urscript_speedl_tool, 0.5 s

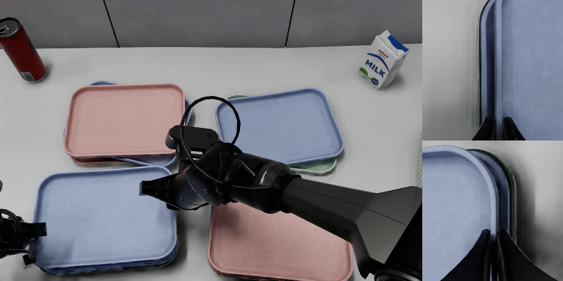R -72 652 264, -37 90 22, 93 36 8, 5. L -302 644 197, 21 91 35, 96 -26 9, 4. Camera 724, -1 87 50, 100 1 0

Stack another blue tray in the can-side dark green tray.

speedl(in_tool([-0.006, 0.011, 0.037, 0.01, -0.01, -0.03]), a=5) # right
rq_move(255) # right
speedl(in_tool([-0.011, -0.012, 0.033, 0.00, 0.00, 0.00]), a=5) # left
rq_move(255) # left
